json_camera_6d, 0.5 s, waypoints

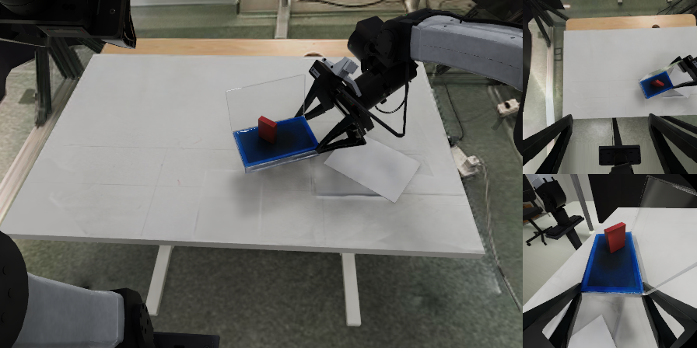R 89 -76 644, -80 58 15, -36 -67 65, 85. L -198 -155 411, 6 13 99, 100 5 -7, 98. Camera 546, -3 -60 -80
{"right": {"position": [0.089, -0.076, 0.644], "rotation": [-0.478, -0.469, -0.743, -0.357, -0.669, 0.652], "gripper": 0.085}, "left": {"position": [-0.198, -0.155, 0.411], "rotation": [0.062, -0.990, 0.126, 0.996, 0.054, -0.068], "gripper": 0.098}}

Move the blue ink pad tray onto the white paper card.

{"right": {"position": [0.090, -0.073, 0.649], "rotation": [-0.476, -0.475, -0.740, -0.353, -0.668, 0.655], "gripper": 0.079}, "left": {"position": [-0.198, -0.155, 0.411], "rotation": [0.062, -0.990, 0.126, 0.996, 0.054, -0.068], "gripper": 0.098}}
